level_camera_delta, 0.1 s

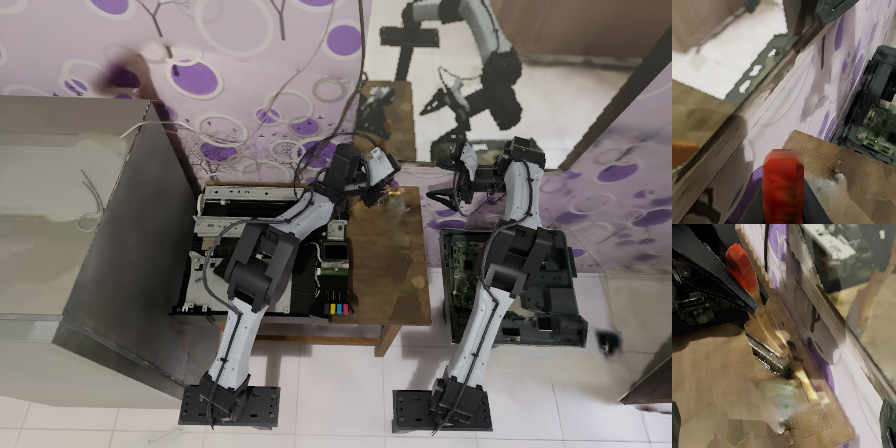R 269 835 594, -85 42 31, 35 2 94, 98. L 150 855 611, 76 43 49, 47 15 -87, 10. Camera 994, 2 87 49, 100 -2 0

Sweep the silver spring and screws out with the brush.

R500500500500500500501 L489502496503522502490
